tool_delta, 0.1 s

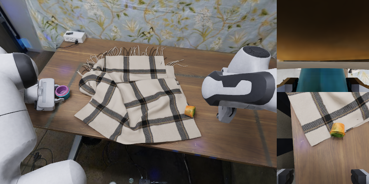R 326 605 386, 0 100 0, 25 0 97, 78. L -419 778 581, 93 26 26, -27 1 96, 65. Camera 807, 0 80 60, 100 0 0

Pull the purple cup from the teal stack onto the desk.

R500500500500500500500 L497500499500500500496
